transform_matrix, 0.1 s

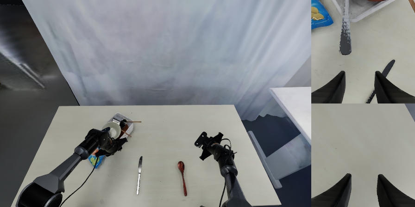R 323 -349 176, 62 -5 -78, 59 -63 51, 30. L 297 142 157, 19 -12 -98, 42 -89 19, 33. Camera -68 -34 955, 66 -4 -75, -3 -100 3
right matrix: 0.521 0.587 0.619 0.323 0.774 -0.632 -0.052 -0.349 0.361 0.506 -0.783 0.176; gripper: 0.030
left matrix: 0.888 0.421 0.186 0.297 0.445 -0.888 -0.118 0.142 0.115 0.187 -0.976 0.157; gripper: 0.033

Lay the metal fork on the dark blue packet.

right matrix: 0.521 0.587 0.620 0.323 0.774 -0.631 -0.052 -0.349 0.361 0.507 -0.783 0.176
left matrix: 0.889 0.429 0.161 0.312 0.449 -0.885 -0.125 0.161 0.089 0.183 -0.979 0.151; gripper: 0.034
